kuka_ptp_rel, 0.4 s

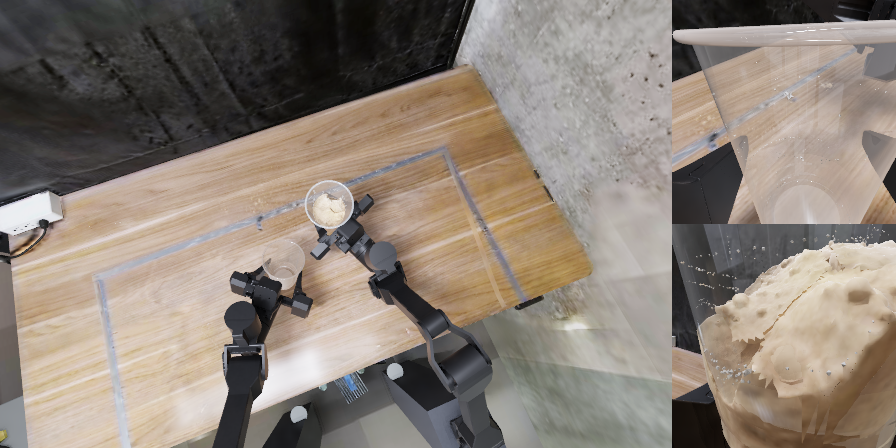R joints 9 131 75 66 -16 -3, 596 -108 180, 89 42 16, 41 -91 10, 51. L joints -19 114 66 24 19 11, 500 20 120, 72 -59 -37, -65 -76 -5, 71. Camera 325 -44 932, 27 -11 -96, -37 -93 0

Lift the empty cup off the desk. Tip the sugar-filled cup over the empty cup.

R: PTP_REL {A1 0.24, A2 1.51, A3 0.09, A4 3.23, A5 1.70, A6 5.13}
R: GRIP(44.2)
L: GRIP(63.4)
